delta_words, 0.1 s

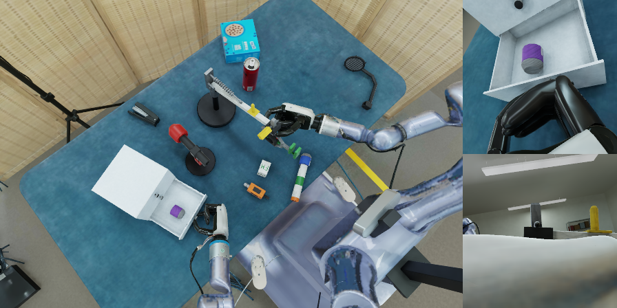R 121 705 296, -74 -48 -48, -62 19 76, 43, tips -25 91 118, -43 123 140, -31 76 72, -48 78 65, -63 79 55. L -114 892 52, -80 60 7, 44 49 75, 21, tips 9 96 111, 30 113 138, 29 79 84, 44 75 72, 59 76 62. Camera 920, 0 96 30, 100 0 0

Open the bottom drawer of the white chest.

R left 1 down 6 near 1 tipaway 3 ccw 6 close 16t501502498i500494499 L right 6 up 5 near 4 tipleft 1 open 7t500500499i500499500m500500500
